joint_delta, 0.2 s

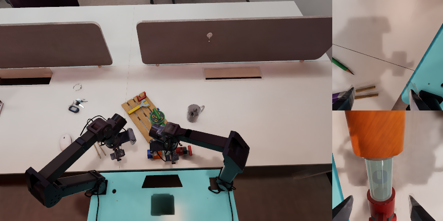R joints 61 96 72 -66 4 -33, 157 -53 67, 2 -5 -100, 100 7 2, 66. L joints -34 69 58 -76 -2 36, 159 207 112, 0 0 -100, -94 -34 0, 65. Camera -112 -27 968, 48 0 -88, -3 -100 -1

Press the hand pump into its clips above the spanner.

R458451496506455502501 L500500500500500500501
